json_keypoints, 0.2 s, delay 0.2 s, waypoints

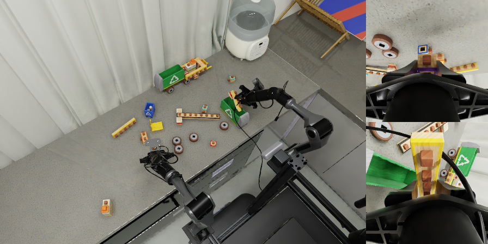R 369 -243 180, 70 33 -64, 54 35 77, 31. L 383 283 111, 56 -25 -79, 41 91 0, 31. Camera -135 486 1302, 43 -30 -85, -58 -81 0
{"right": {"points": [285.4, -282.4, 256.5, 355.5, -251.4, 160.7, 382.8, -233.9, 199.8]}, "left": {"points": [316.1, 313.2, 206.3, 393.5, 306.6, 111.3, 372.7, 260.0, 111.3]}}

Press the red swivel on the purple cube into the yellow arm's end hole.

{"right": {"points": [277.0, -245.8, 259.7, 345.2, -186.8, 179.9, 358.7, -185.9, 194.6]}, "left": {"points": [316.3, 312.5, 206.8, 387.0, 292.1, 111.4, 378.8, 273.8, 111.4]}}
